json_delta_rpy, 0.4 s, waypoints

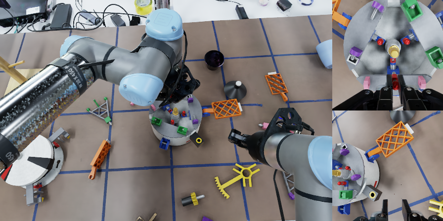R 341 -191 208, 39 20 -90, -36 -86 -35, 23. L 512 -6 176, 1 0 -100, -60 80 -1, 12. Camera 171 -8 803, 42 2 -91, -4 -100 -4

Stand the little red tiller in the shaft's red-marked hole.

{"right": {"position": {"x": -75.4, "y": -26.9, "z": -87.2}, "rotation": {"roll": -11.9, "pitch": 20.0, "yaw": -38.8}}, "left": {"position": {"x": -1.8, "y": 0.0, "z": -52.4}, "rotation": {"roll": 0.3, "pitch": 0.3, "yaw": -0.1}, "grip": 0.00}}
